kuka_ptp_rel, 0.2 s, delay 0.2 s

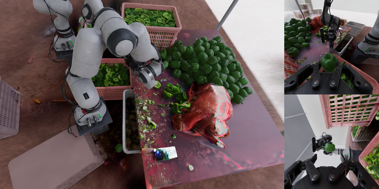R joints 5 25 -7 -140 79 73 -75, 342 -115 588, -23 96 18, -5 17 -98, 89. L joints 67 30 -102 -163 22 194 24, 324 -25 603, 19 -74 -65, -97 -25 0, 56. Camera 68 -814 1302, 29 38 -88, 88 -46 9

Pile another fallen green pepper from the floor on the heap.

R: PTP_REL {A1 -0.21, A2 -0.01, A3 0.24, A4 0.01, A5 -0.03, A6 0.09, A7 0.07}
R: GRIP(89.1)
L: PTP_REL {A1 0.17, A2 0.03, A3 -0.16, A4 -0.04, A5 0.07, A6 -0.06, A7 -0.08}
L: GRIP(16.6)
